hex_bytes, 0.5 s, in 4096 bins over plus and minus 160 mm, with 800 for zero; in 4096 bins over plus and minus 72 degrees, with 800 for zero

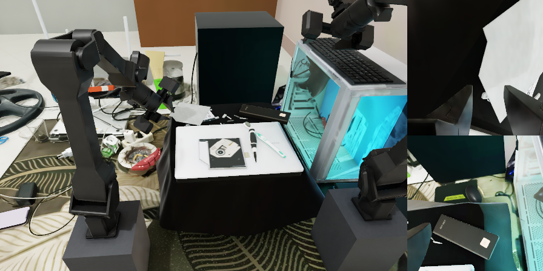R 323 237 734, -18 68 71, 97 22 4, 86. L -118 466 736, 45 77 45, 53 -64 55, 23. Camera 518, -1 60 80, 100 1 0

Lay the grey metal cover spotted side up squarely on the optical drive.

7996ED7E084D7AA8B80007EF7FB8F7800800800BB9
